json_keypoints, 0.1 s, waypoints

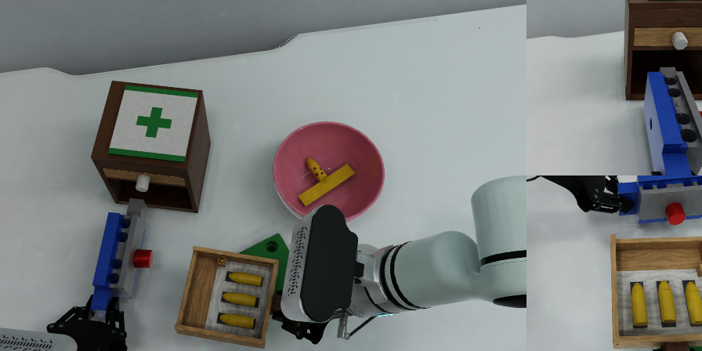R 266 -57 90, 18 47 -87, 94 -35 0, 18. L 313 158 52, 75 -22 -63, -28 -96 0, 19. Camera 96 1 806, 42 -8 -90, -18 -98 0
{"right": {"points": [245.0, -112.5, 194.2, 248.5, -50.0, 90.1, 284.0, -63.3, 90.2]}, "left": {"points": [223.4, 184.3, 126.9, 307.5, 139.5, 51.5, 318.5, 176.8, 51.5]}}

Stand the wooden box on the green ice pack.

{"right": {"points": [245.2, -111.9, 195.2, 257.1, -52.0, 91.5, 275.9, -58.9, 91.6]}, "left": {"points": [229.9, 175.4, 121.8, 314.7, 138.0, 44.8, 320.7, 157.1, 44.8]}}
